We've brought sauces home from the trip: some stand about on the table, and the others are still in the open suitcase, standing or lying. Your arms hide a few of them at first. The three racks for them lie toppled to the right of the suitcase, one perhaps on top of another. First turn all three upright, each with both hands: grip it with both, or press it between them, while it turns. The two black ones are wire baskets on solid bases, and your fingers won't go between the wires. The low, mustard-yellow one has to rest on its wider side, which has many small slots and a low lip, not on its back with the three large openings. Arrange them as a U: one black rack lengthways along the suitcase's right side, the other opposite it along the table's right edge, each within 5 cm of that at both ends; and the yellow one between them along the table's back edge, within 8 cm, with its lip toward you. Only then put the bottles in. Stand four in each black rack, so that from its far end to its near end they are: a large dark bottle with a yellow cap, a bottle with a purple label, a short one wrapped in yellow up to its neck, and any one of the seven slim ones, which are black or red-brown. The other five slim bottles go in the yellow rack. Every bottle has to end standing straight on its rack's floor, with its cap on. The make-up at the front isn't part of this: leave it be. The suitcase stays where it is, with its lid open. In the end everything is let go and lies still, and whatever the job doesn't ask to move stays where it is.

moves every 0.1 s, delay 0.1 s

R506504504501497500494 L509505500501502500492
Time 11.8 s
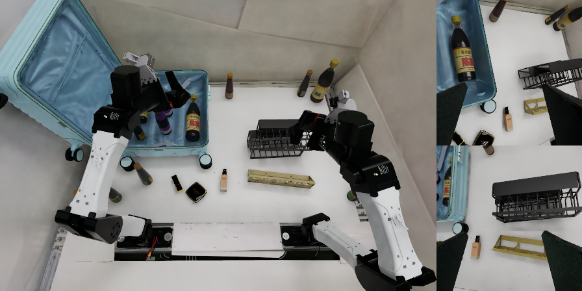C560 R566652353486543589595530501095 L465647378541541581585451481095

R512509508502493500494 L518510499502504500492
R526519519504485501476 L539523499505509501473
R533522527508475501480 L556531500508513501478
R536523535513463502464 L568533502513515501462
R533522539517453501477 L572529505517515500476
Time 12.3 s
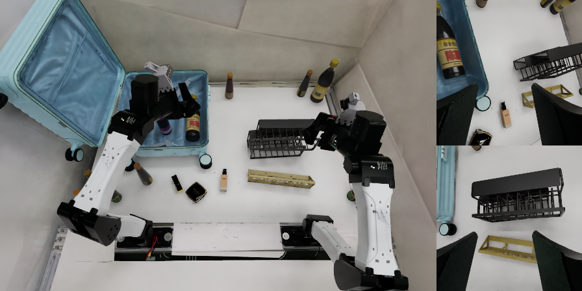C560 R580661359484546587595532500068 L478659376550544574583452473064

R531524542519447501462 L573526510520515500460
R531525540521446501477 L575527513520515499475
R530521535524449501465 L573533515519515499463
R529516529526454502480 L571537513519514499479
R520525518524463502481 L561543512518512499489
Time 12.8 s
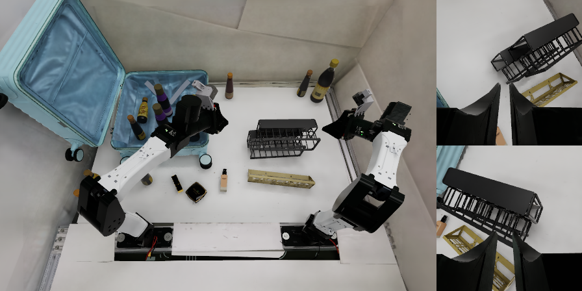C560 R599680377443540571581536545012 L508678375566538564574458448006

R515540513520470504500 L554548511517511498500
R508559505514479506500 L541542510516508497500
R501569500511487506500 L533534510515507496500
R495553496509493505500 L527522508514505495500
R494531497509497503500 L525515508513505495500
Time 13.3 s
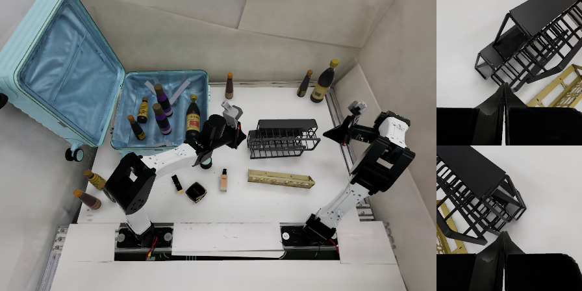C560 R605703381423531556563531571000 L526703376574535558567465435000

R498508504510499501500 L522514506511505495500
R499500505507501502500 L521516503510505497500
R498496503504501504500 L513510502508504497500
R497494502503501505500 L508502501507502498500
R496493501502501506500 L504495501506502498500
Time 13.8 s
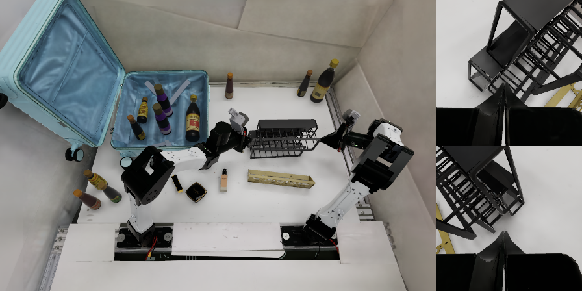C560 R605709381422530555562523575000 L532711378577530557564468430000

R496493500501502506500 L502492501505501498500
R496493500500502506500 L502494500504501498500
R497495499499501505500 L501495500504501498500
R498496498499501504500 L501496500503501499500
R499498498
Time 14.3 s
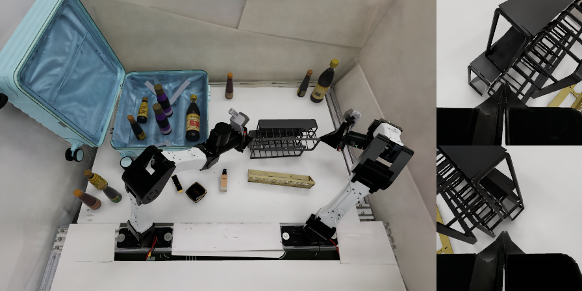C560 R604707382422525557562524575000 L533710379577526558563469429000

hold
hold
hold
hold
hold
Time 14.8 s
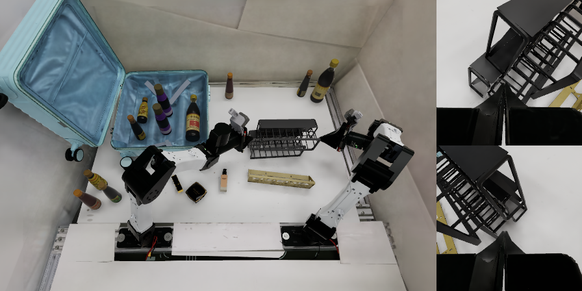C560 R604707381421524557562526574000 L533710379578525557563470428000

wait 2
R495501499 L506501498
R489501498 L513501497
R483502497 L518500497
R480497498 L521499501
R484490502503500497500 L515497506
R490487505504500497500 L507496509500497500500
R495489505504500498500 L501498509499496500500
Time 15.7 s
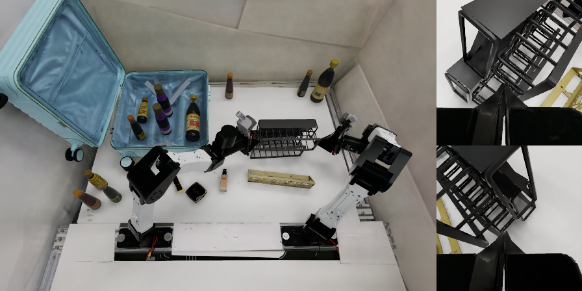C560 R600710379422525557562529573000 L539710375580525554559470425000

R496493504 L500498509499496500500
R495493502 L500498509499496500500
R495493502 L500498509499496500500
R493492501 L503498507499497499500
R491492501501499500500 L506498503
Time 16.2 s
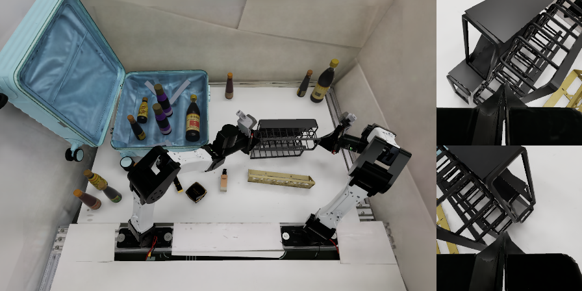C560 R599709380422525558563527573000 L540709377579525555561471426000

R490493499500499502500 L509496498500501498500
R490496498498499503500 L510493495500503497500
R484495496496499507500 L517487487501507494500
R478493494494498510500 L524481481501510492500
R471490491492497514500 L532473472502514489500
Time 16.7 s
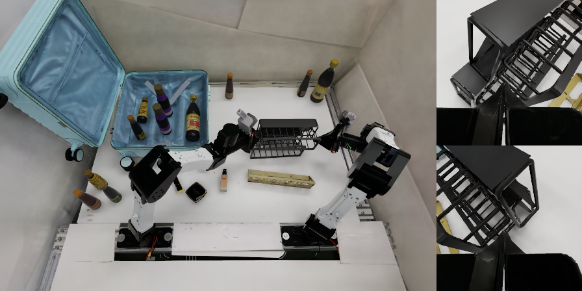C560 R598708380422524558563526573000 L540709378578525557562471428000

R463487488489496518500 L540465464503519486500
R463477489490496518500 L540451465504519484500
R464467490491496519500 L541438466505518482500
R464459490491496518500 L540430466506518482500
R464450490492496518500 L540421465506519481500
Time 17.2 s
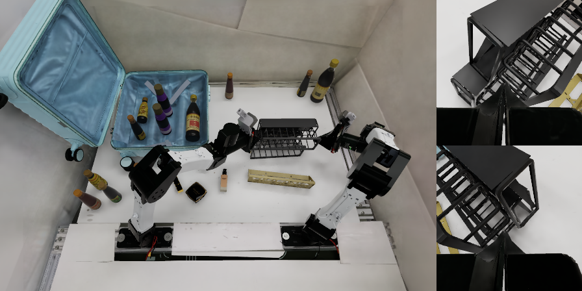C560 R599707380423524559563526573000 L540709378578526557563471428000

R463446489492496519500 L539414464507519480500
R462446489491495519500 L539407464508519479500
R461450490490495520500 L538403465509519479500
R461453492490495520500 L538401467510519478500
R460456496491494520500 L537402472511519478500
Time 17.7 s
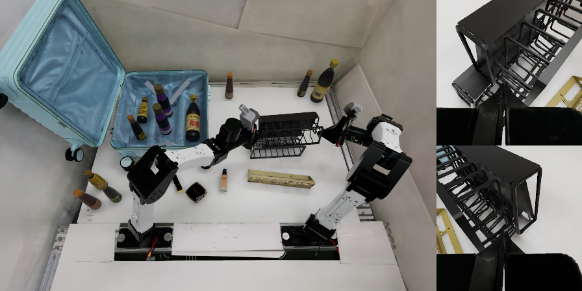C560 R599696382423524559564523573000 L541705379577529557564470429000

R458456500491493520500 L537403476511520478500
R456459508491492521500 L537407484511520478500
R454464514490491521500 L537412490511521479500
R454472522489490521500 L540420494512522480500
R456478529490489519500 L545429497512523481500
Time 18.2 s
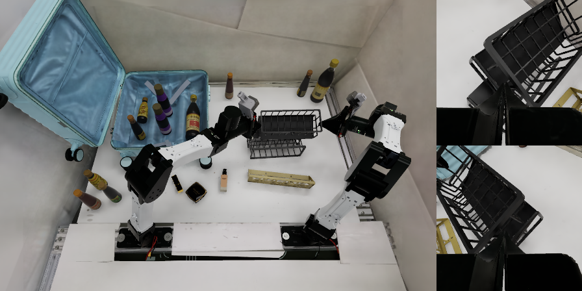C560 R598686387422522559563522575000 L539694387575527560566469431000

R457483533491489518500 L548439494511526482500
R456485533492488517500 L551446489509528484500
R456484533493488516500 L554447484508530485500
R456482535495487515500 L556446482508531485500
R455483536496487514500 L558444479509532485500
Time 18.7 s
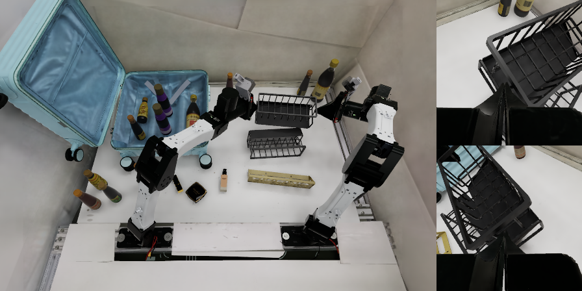C560 R596684401420520556560527575000 L537691406572525565569471434000

R454484535496487513500 L559446477508533485500
R452485532496486512500 L560448473508533485500
R451485529496486511500 L561449468507533486500
R452489517496486511500 L561451455507533486500
R453492505495487510500 L562453444507534486500
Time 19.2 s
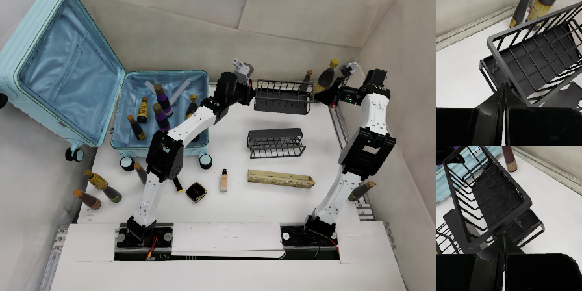C560 R595681416419518555558528576000 L537688422572524566570472434000

R453493497495487510500 L562454436507534486500
R454493496496487509500 L563453435507534486500
R454493497496487509500 L563453435508533486500
R454493497497487509500 L563453435508533486500
R454494497497487509500 L563453435508533485500
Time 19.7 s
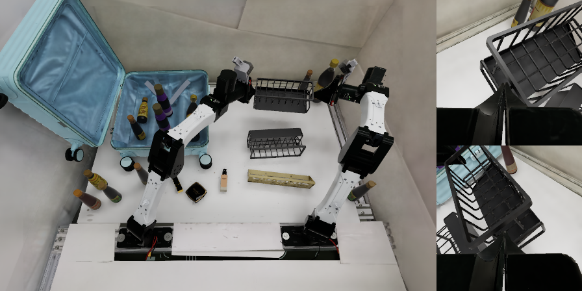C560 R595680417419518555558529576000 L537688423572524565570471434000

R454495496497487509500 L563453436508533485500
R454495496497487509500 L563454435508533485500
R447498496497486508500 L560460435507534486500
R440502496498485508500 L557468435506534487500
R441516496497485508500 L557480435507534486500
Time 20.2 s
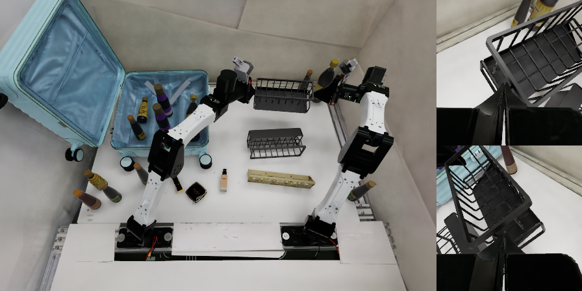C560 R594681417419518555558530576000 L536688423572524565570472434000

R443527495497485508500 L560490434507534486500
R447527495499486507500 L564491434509534484500
R451527496501486507500 L568483435511534482500
R453529497502487507500 L570481437512534481500
R453530497502487507500 L571483439512534481500
